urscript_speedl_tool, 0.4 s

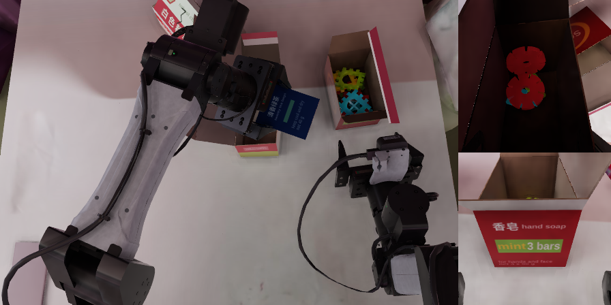R 175 818 225, -12 33 94, 99 0 12, 98. L 7 676 251, 55 83 5, 36 -29 88, 65. Camera 873, -9 96 25, 100 10 0

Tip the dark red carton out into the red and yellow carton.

speedl(in_tool([0.000, 0.000, 0.000, 0.00, 0.00, 0.00]), a=5) # right
rq_move(0) # right
speedl(in_tool([0.023, 0.006, -0.028, -0.10, -0.38, -0.16]), a=5) # left
rq_move(100) # left
